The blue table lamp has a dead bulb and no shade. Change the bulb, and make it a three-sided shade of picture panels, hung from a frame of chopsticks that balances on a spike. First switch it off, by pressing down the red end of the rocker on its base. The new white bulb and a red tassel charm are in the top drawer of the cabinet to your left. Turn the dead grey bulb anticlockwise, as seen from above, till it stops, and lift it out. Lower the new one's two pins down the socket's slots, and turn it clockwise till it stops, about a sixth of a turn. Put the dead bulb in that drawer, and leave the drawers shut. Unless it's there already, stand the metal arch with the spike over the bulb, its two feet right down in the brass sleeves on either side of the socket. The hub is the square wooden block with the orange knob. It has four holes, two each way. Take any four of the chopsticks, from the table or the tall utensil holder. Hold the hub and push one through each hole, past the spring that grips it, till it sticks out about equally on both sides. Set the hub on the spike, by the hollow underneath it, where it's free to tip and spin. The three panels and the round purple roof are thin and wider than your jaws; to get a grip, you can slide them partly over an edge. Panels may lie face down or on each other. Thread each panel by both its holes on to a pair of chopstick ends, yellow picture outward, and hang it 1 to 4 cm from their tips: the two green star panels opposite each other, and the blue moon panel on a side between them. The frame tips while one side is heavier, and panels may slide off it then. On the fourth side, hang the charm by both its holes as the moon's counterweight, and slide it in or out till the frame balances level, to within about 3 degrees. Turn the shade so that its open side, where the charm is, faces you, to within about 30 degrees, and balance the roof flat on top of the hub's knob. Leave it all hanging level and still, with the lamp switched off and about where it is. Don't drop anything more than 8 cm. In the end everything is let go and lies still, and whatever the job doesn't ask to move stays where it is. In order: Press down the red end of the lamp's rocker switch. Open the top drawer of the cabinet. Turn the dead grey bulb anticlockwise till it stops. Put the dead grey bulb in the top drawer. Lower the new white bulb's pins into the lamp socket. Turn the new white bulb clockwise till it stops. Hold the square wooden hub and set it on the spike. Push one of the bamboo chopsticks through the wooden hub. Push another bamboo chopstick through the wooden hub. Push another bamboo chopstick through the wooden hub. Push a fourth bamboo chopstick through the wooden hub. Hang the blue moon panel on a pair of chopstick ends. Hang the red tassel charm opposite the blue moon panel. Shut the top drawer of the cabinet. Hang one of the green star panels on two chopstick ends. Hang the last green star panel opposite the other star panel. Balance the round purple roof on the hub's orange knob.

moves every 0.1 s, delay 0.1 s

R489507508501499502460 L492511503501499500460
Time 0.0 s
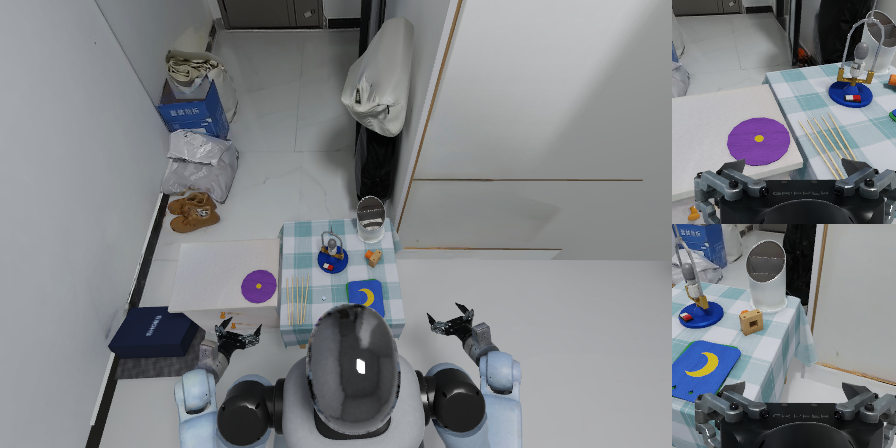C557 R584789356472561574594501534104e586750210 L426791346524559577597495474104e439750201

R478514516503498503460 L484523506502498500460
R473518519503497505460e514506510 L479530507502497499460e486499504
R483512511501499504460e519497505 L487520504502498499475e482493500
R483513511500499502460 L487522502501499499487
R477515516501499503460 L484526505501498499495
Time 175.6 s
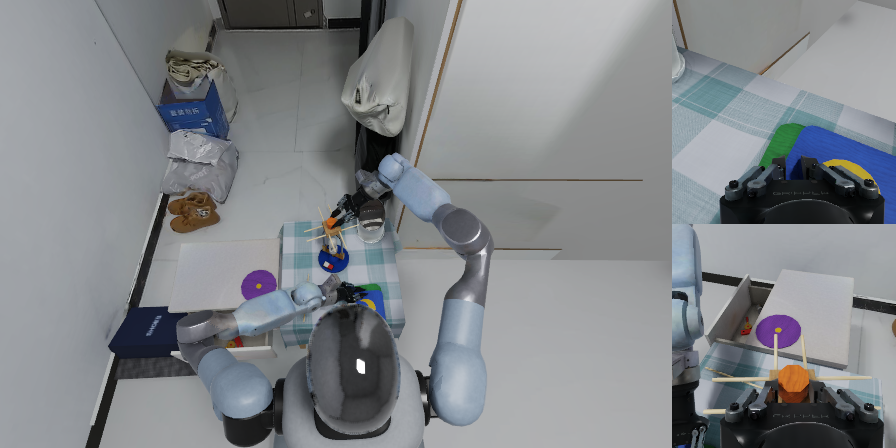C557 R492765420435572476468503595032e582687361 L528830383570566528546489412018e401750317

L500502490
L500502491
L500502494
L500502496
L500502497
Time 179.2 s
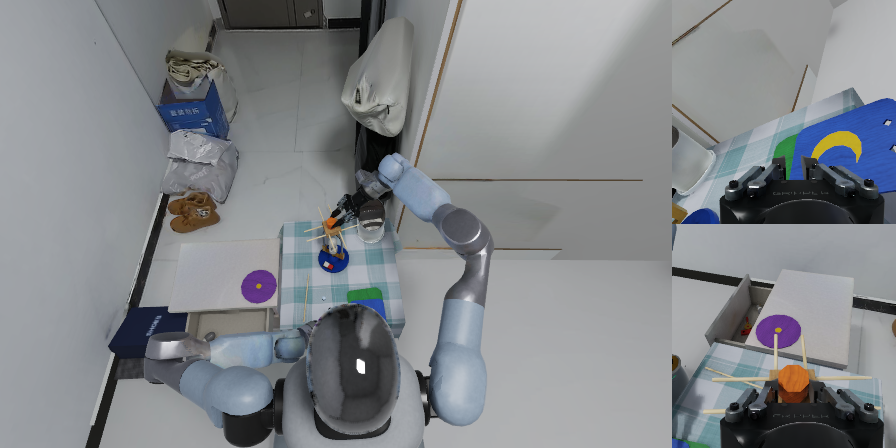C557 R492765420435572476468503595032e582687361 L517817364573541555521563425018e386742302

L483506495517506503500
L483506495517506503500
L484508495516506503500
L485508495517506503500
L487509494517505503500e500508490
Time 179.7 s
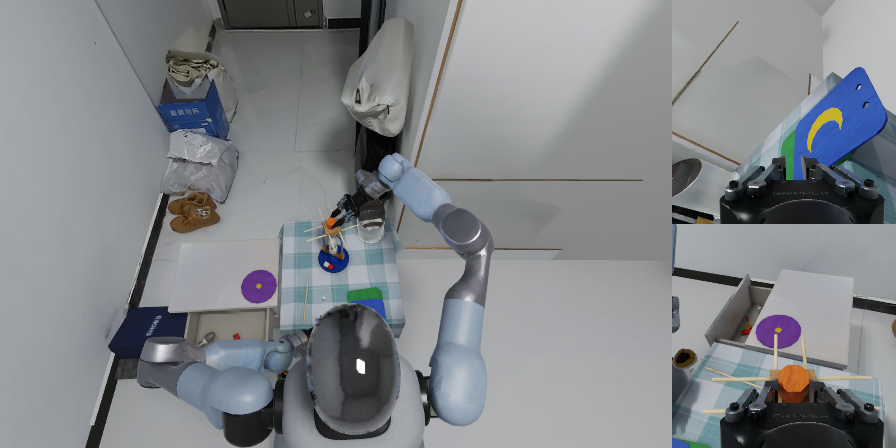C557 R492765420435572476468503595032e582687361 L510819360578528556509584447018e384742299

L489510492517505503500e502510490
L493511488517504502500
L496511486518504502500
L500514478517503502500
L501515477516502502500
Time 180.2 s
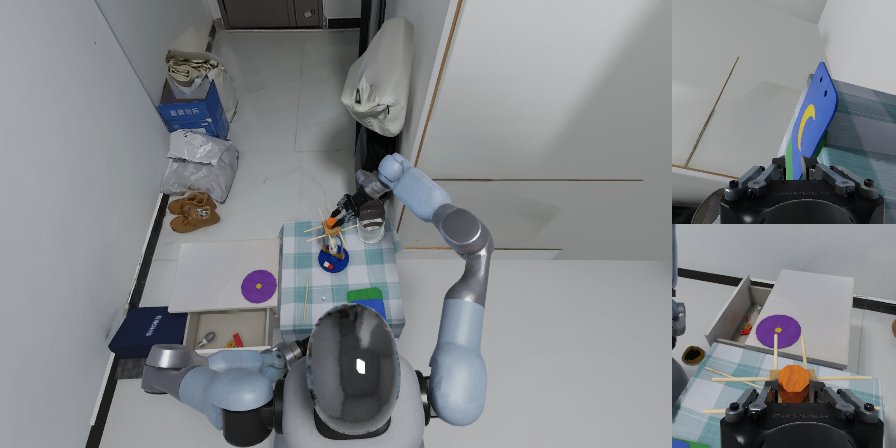C557 R492765420435572476468503595032e582687361 L508823352581513557501597476018e386748296

L502512482510502501500
L502509487506501500500
L502505489507500500500
L504506487506500500500
L503505490504500500500
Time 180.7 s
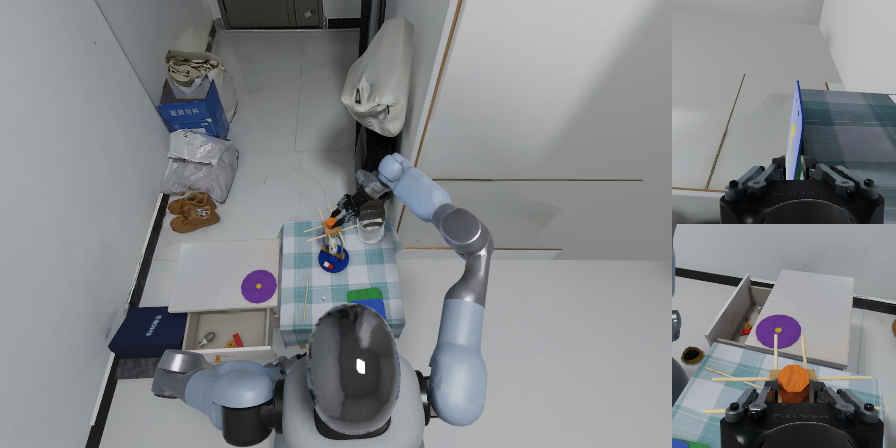C557 R492765420435572476468503595032e582687361 L509828343582506557499599490018e390754294

L502503494504500500500e503506493
L501502496503500500500e502505493
L501502498503500500500
L502500498
L501500498503500500500
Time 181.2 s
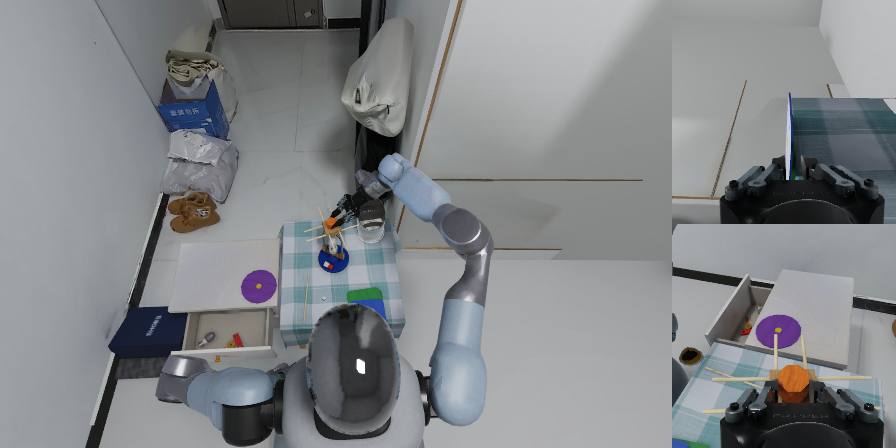C557 R492765420435572476468503595032e582687361 L510830339582504556499600495018e392757291

L501500498
L501501499
hold
L501499502
L501498503
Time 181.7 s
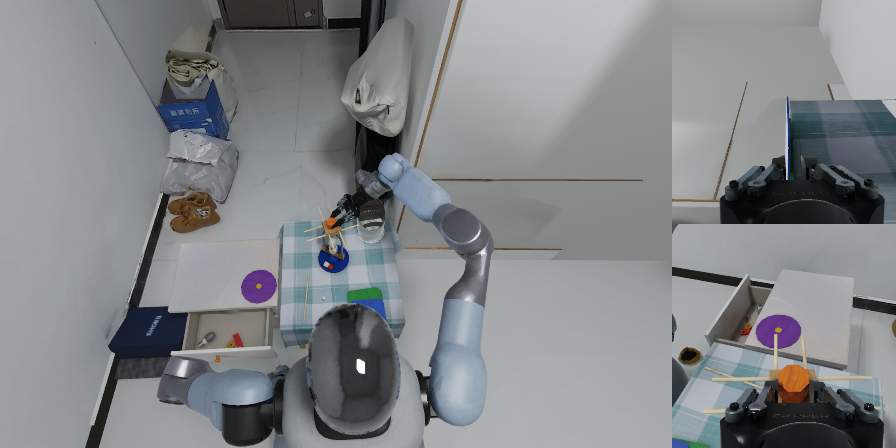C557 R492765420435572476468503595032e582687361 L511830338582503556499600496018e393758291

L501498503
L500499503
L500499503
L500498502
L500498502
L500498502
L500498502
L500498502
L500498503
L500498502
L500499502
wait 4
L504498501501500500500
L508498500
L511498500
L512498500
L513498503
L513499505
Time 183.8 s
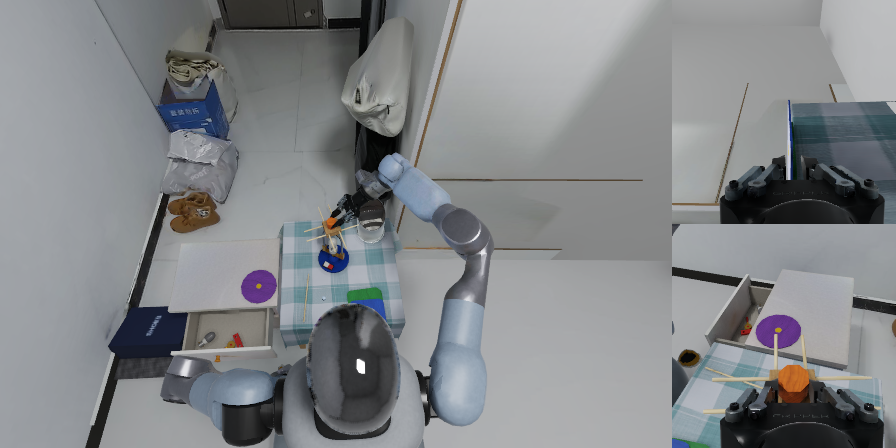C557 R492765420435572476468503595032e582687361 L515830338582503556498600497018e395759292

L511499507
L506499505
L504500505
L504501504
L506500505
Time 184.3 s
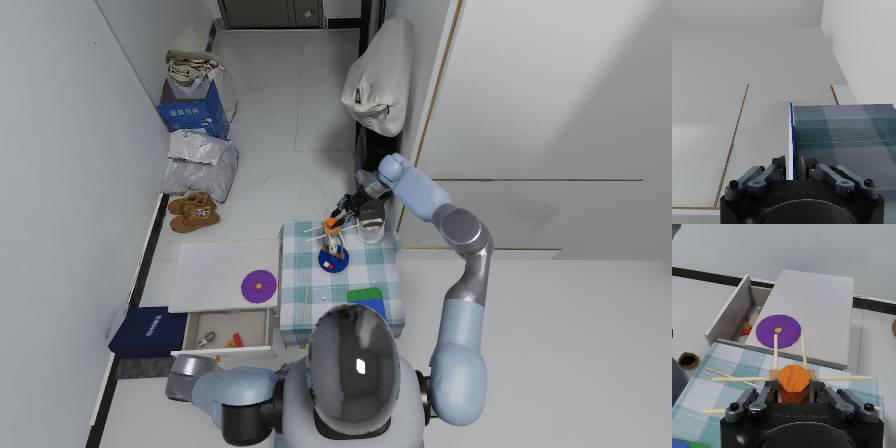C557 R492765420435572476468503595032e582687361 L519829341583502556499600497018e397761293

L505501505
L505501505
L505501505
L503501503
L500501502
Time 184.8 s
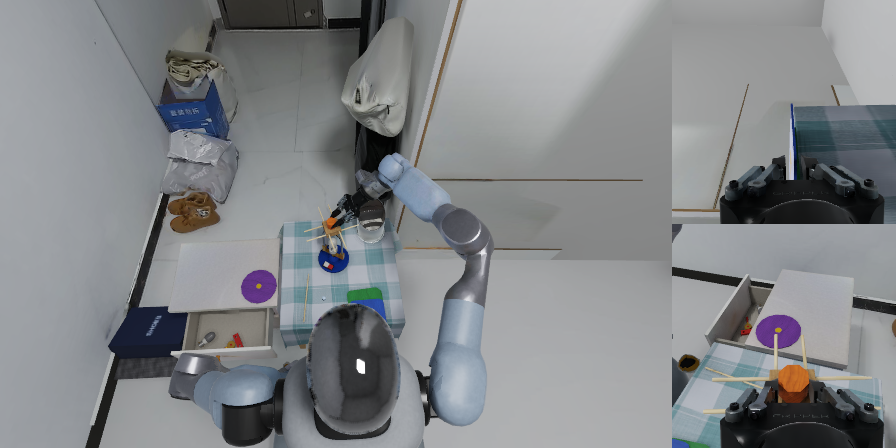C557 R492765420435572476468503595032e582687361 L521829342583502556499600497018e398762294

hold
hold
hold
L500501501501500500482
L500500501501500500482
L500500500500500500490
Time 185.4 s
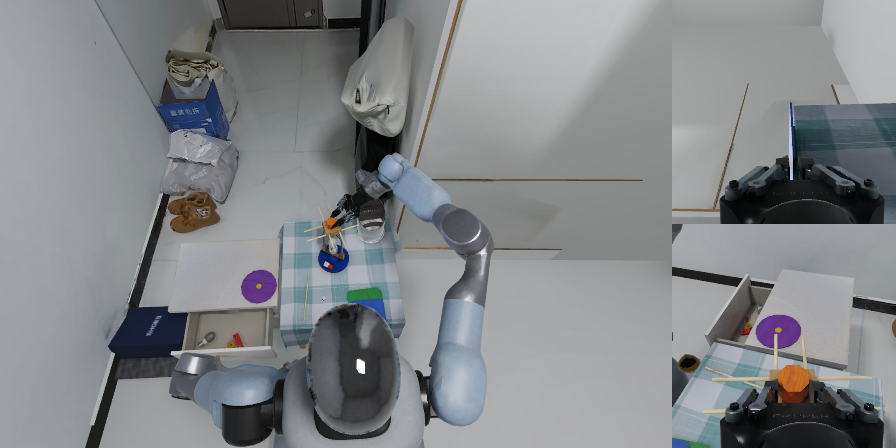C557 R492765420435572476468503595032e582687361 L521829342583502556499600498003e398761294

hold
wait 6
L500494499
R500499500499501499490 L500488498
L501475497
L502467495
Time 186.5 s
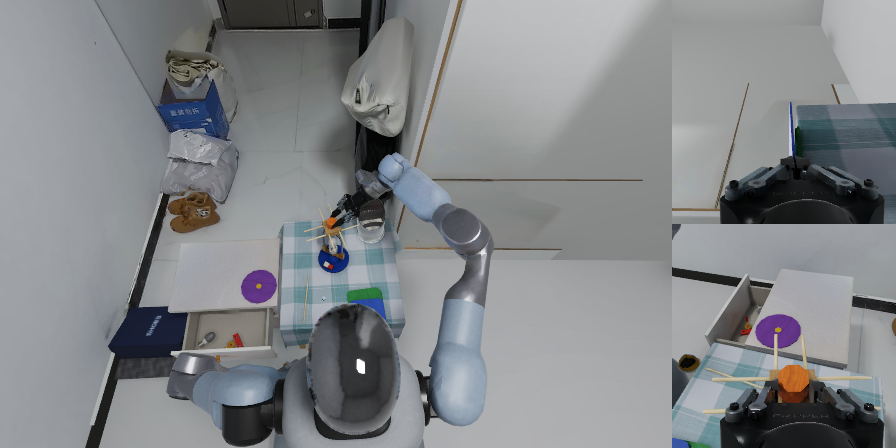C557 R492765421435573476469504595032e582687361 L521825342582503557498600497003e395759294

L489470504499499499498
L477479512497498500498
L469486518496497501498
L482488512e486486491
L484489514498498500498e488487491
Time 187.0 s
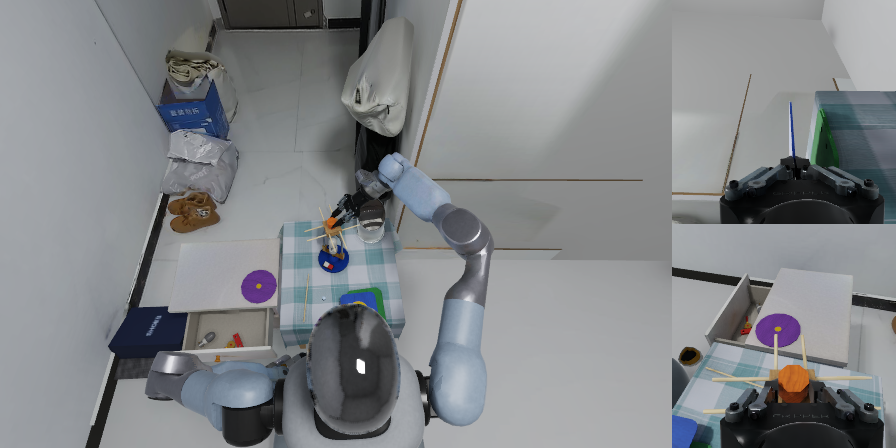C557 R492765421436573476469504595032e582687361 L511816346581506559498600493003e386749292

L479489518495496500498
L472488523495495501498
L484489515498498501498
L485491517497498501498
L481491523494496501498
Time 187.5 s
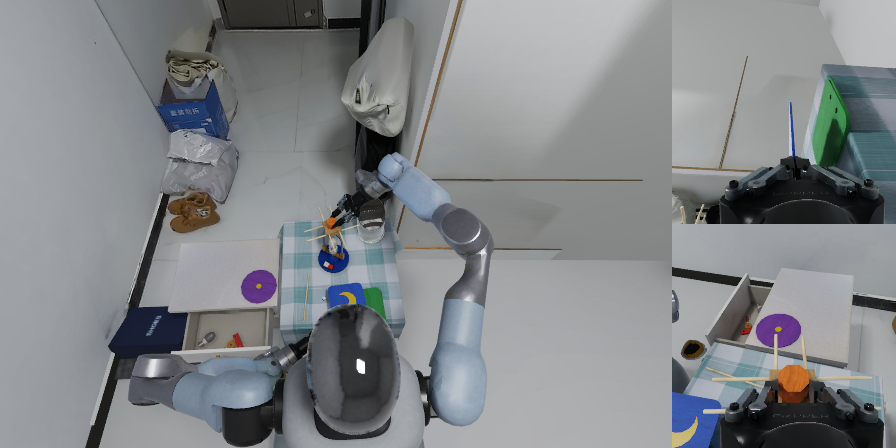C557 R492765420436573476469504595032e582687361 L502812353578512562497599484003e380741289

L475488530494494502498
L486490519497497501498
L488491519496497501498
L483493524493495502498
L478488531493494502498
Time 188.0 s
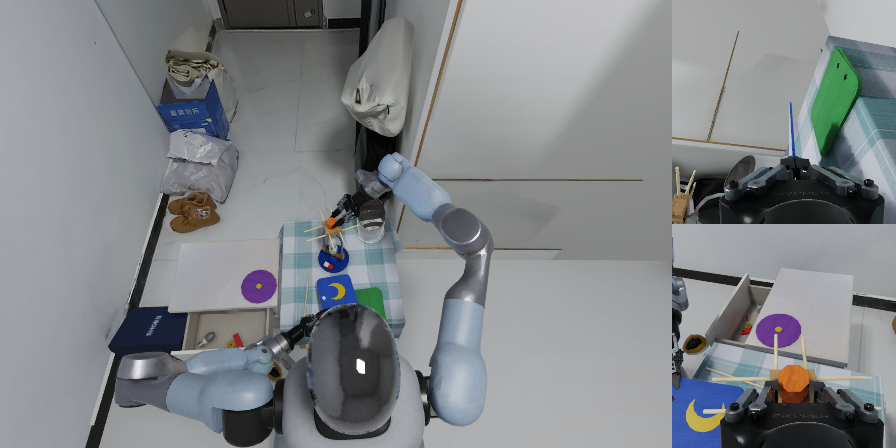C557 R492765420436573476469504595032e582687361 L491809365571522567496596473003e376733287

L488490520496497501498e495492493
L488491521496497500498e496493493
L484495525492495501498
L479492532491494502498
L488490521496496500498
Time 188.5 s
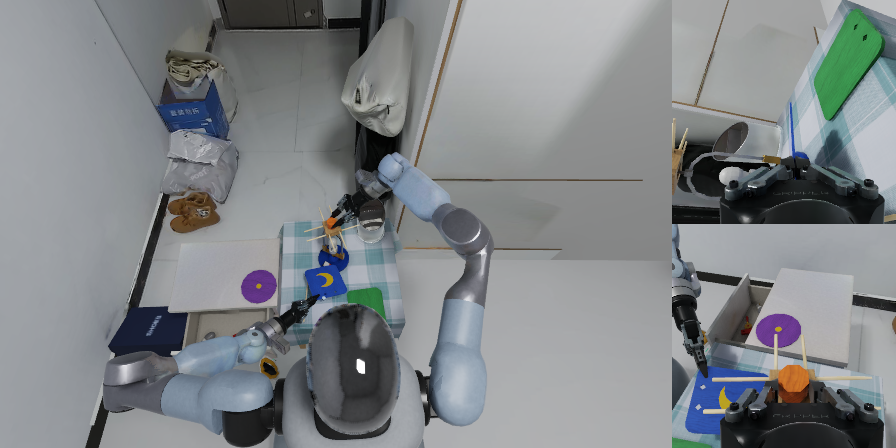C557 R492765420436573476469504595032e582687361 L482807377565533568497591459003e374727285

L488491521495496500498
L484495525490495500498
L480488534491494500498
L480487534490494500498
L480488533489495499498
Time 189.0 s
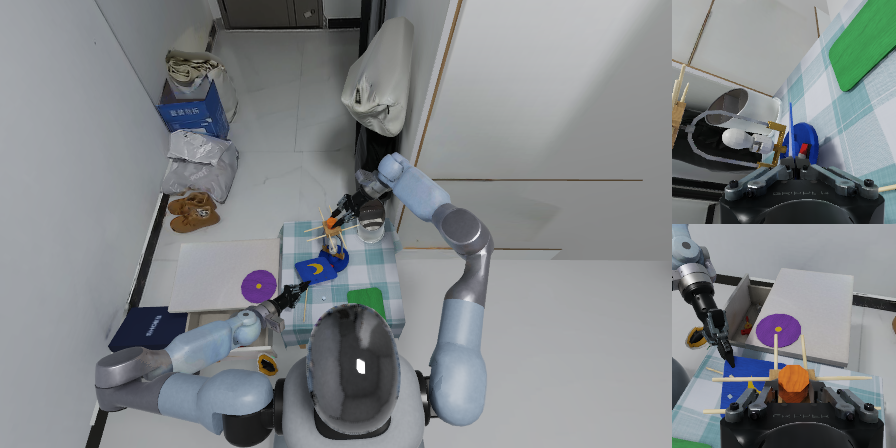C557 R492765420436573476469504595032e582687361 L474804389559544567502583444003e372723285

L480488532491495499498
L479489533490495499498
L480488533488495498498e502502505
L483486532491496497498e502504506
L485486532490496496498
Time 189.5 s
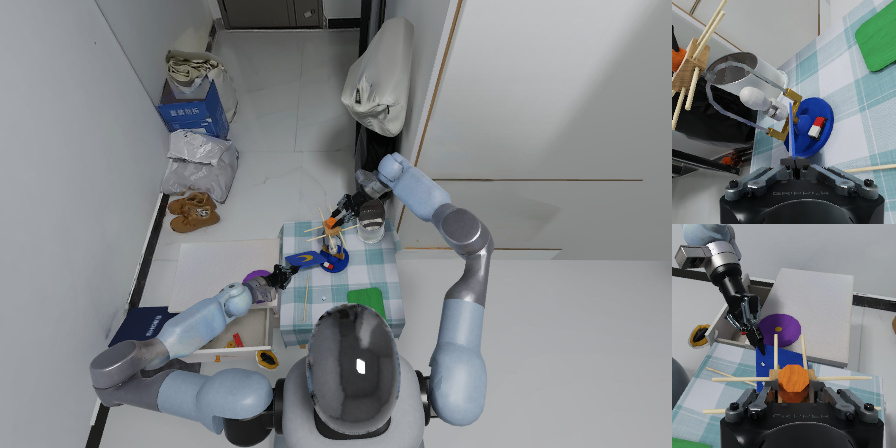C557 R492765420436573476469504595032e582687361 L465799402557555561510569429003e373721289

L484489532487496495498
L486484533491497496498
L488484533491497495498
L491484533489498493498
L491484532492498495498
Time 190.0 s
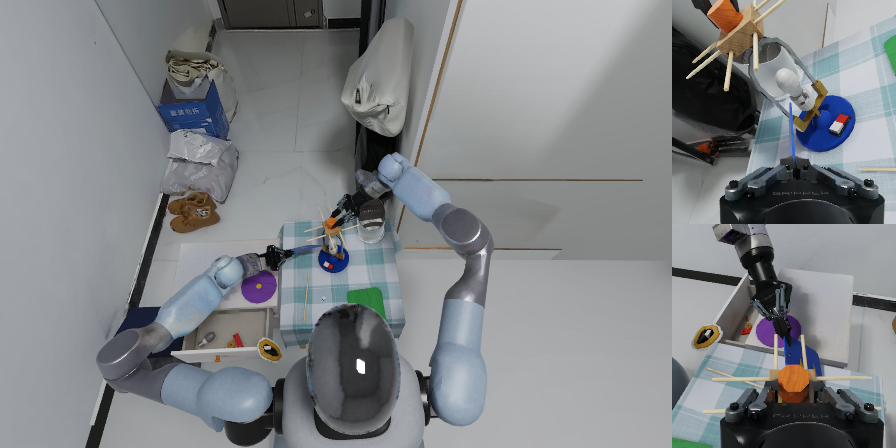C557 R492765420436573476469504595032e582687361 L460794415561561550519550416003e375723297

L494483533491498495498e513511523
L500482533489499492498e517513529
L501481533491498492498
L500484532492498493498
L507482532491499492498
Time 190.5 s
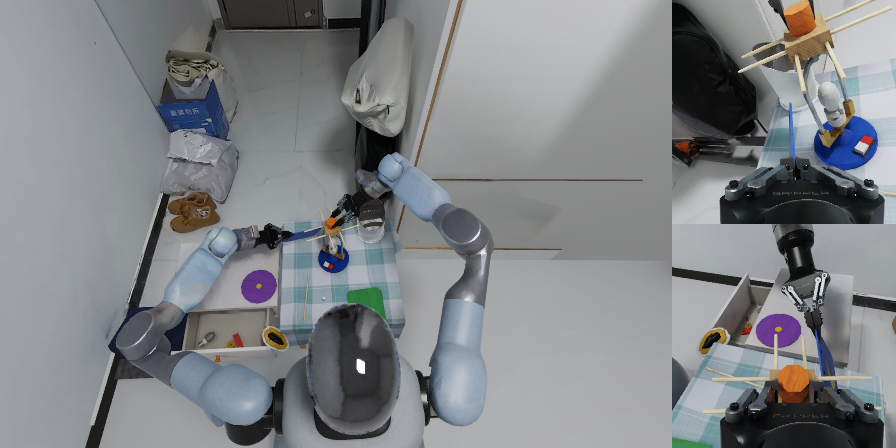C557 R492765420436573476469504595032e582687361 L460786428569561540525532409003e383726310

L509481533491500492498
L511481532491499492498
L513481531491498492498
L516482529491499492498
L509489520495499495498e522503521
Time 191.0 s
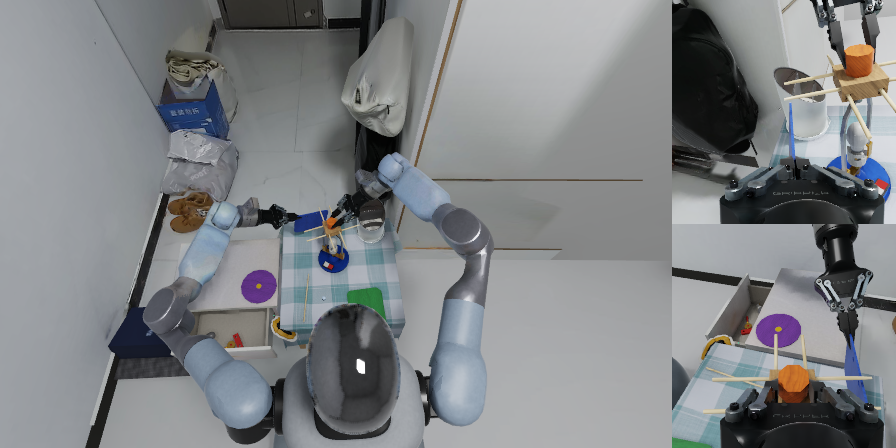C557 R492765420436573476469504595032e582687361 L469777441578555529527512405003e394727326

L507491516495498496498e518503516
L510492513494498494498
L515490513494499494498
L510492511495499496498
L506493510497499497498
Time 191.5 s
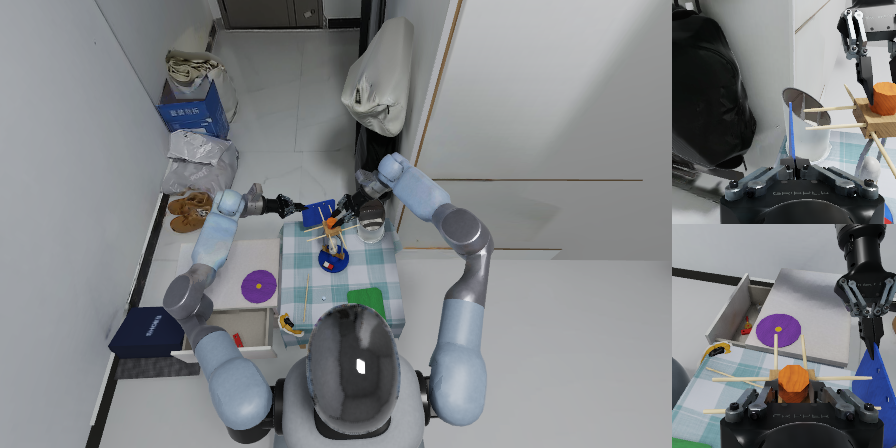C557 R492765420436573476469504595032e582687361 L474773447582551526529501404003e403728335

L505495508497499497498
L504496505498499498498
L502498501
L501499497
L502499495
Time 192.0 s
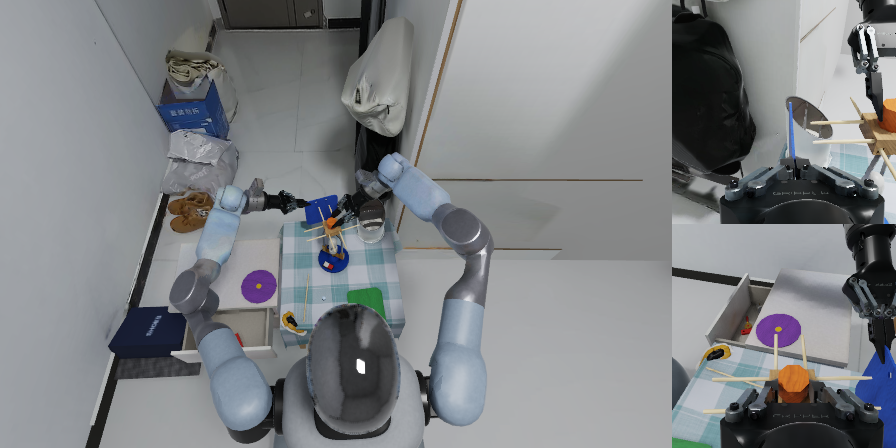C557 R492765420436573476469504595032e582687361 L476771448583549525530498405003e405727337

L502501494
L503501494
L501501496
hold
hold
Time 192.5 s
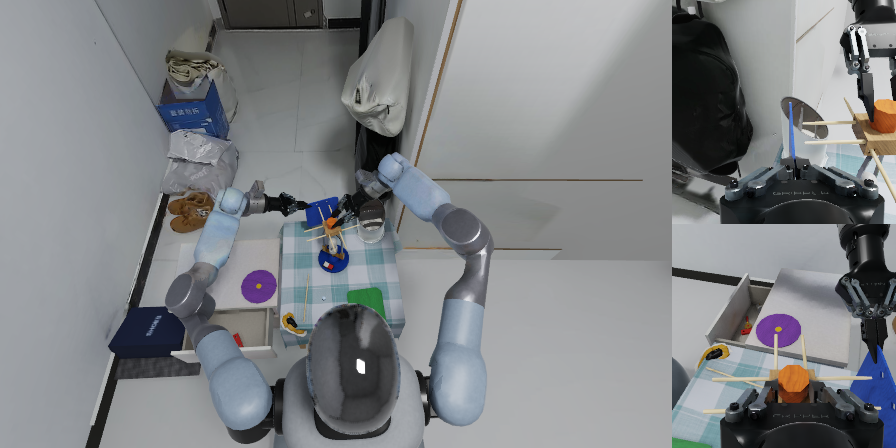C557 R492765420436573476469504595032e582687361 L477771446583549525530498405003e403728335

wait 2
L501501498
L503501496
L503501497
L503500496499501500498
L502500495
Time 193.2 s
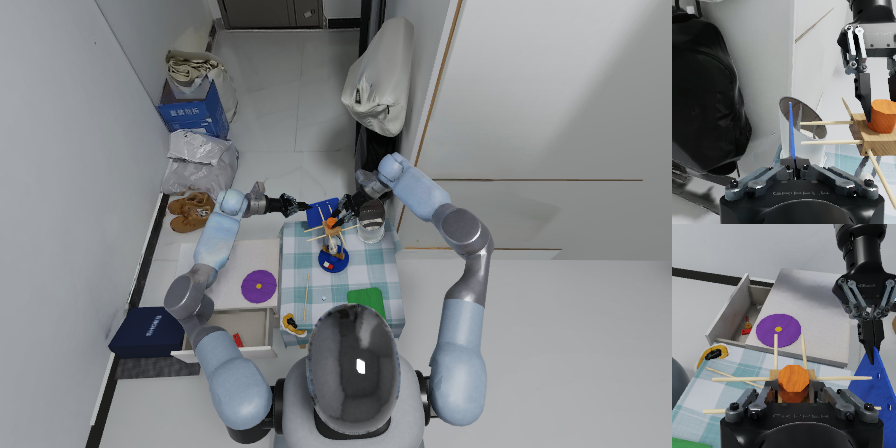C557 R492765420436573476469504595032e582687361 L477771445583550525530498405003e402728334

L503500496
L501500498
hold
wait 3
L501500498
L502500496
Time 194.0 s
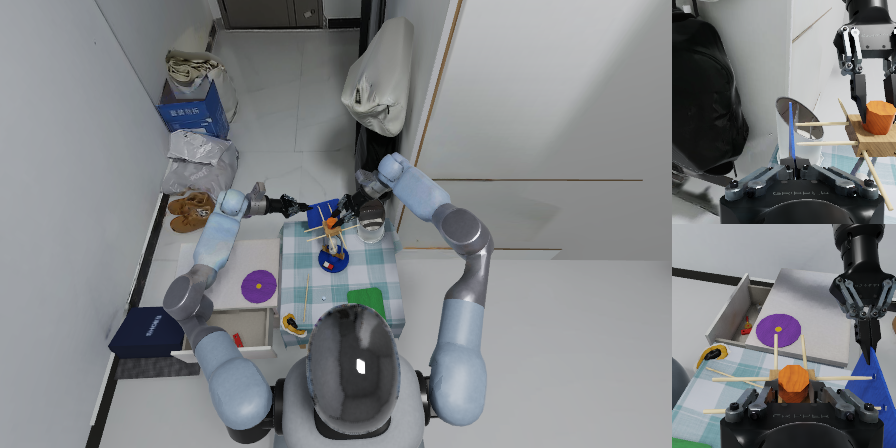C557 R492765420436573476469504595032e582687361 L478771444583550525530497405003e402729333

L502501495
L502500495
L502500494
L502500495
L501500497
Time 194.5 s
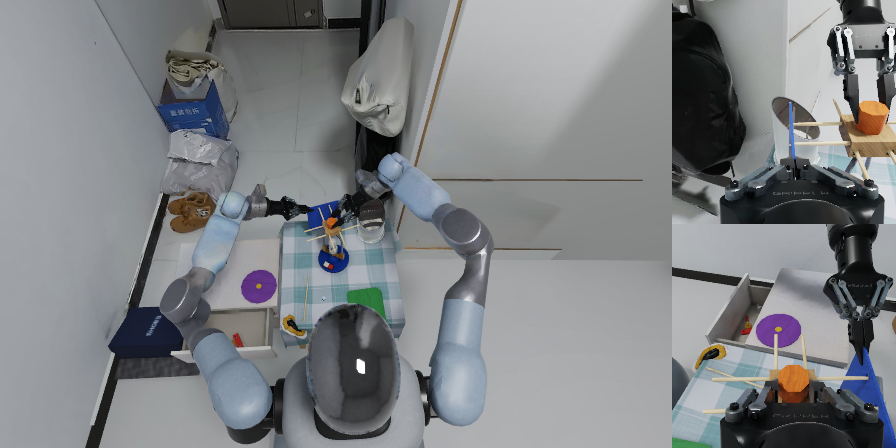C557 R492765420436573476469504595032e582687361 L479771441583550525530497405003e400729332

hold
hold
hold
L501500498
L501500496
L502500494
